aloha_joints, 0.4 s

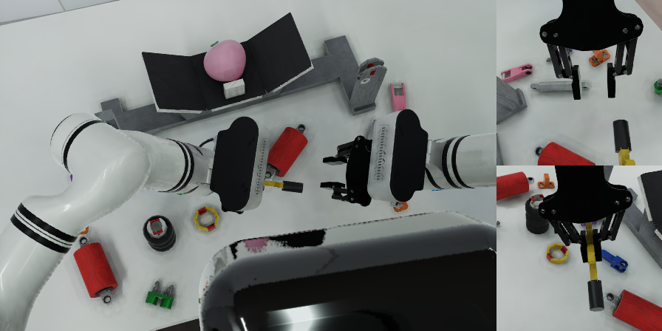R joints 11 76 -135 -117 -134 -38 164, 286 -116 123, 37 51 -78, 91 -37 19, 28. L joints -32 -112 114 94 130 76 -111, 301 -11 116, 11 -51 -85, -88 35 -32, 7. Camera 16 71 922, 36 -9 -93, -24 -97 0
[-0.567, -1.955, 1.984, 1.635, 2.265, 1.323, -1.934, 0.13, 0.195, 1.322, -2.360, -2.038, -2.336, -0.658, 2.869, 0.51]

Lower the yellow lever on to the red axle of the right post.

[-0.797, -2.010, 1.910, 1.464, 2.270, 1.512, -2.216, 0.00, -0.166, 1.490, -2.410, -2.072, -2.839, -0.462, 2.711, 0.52]
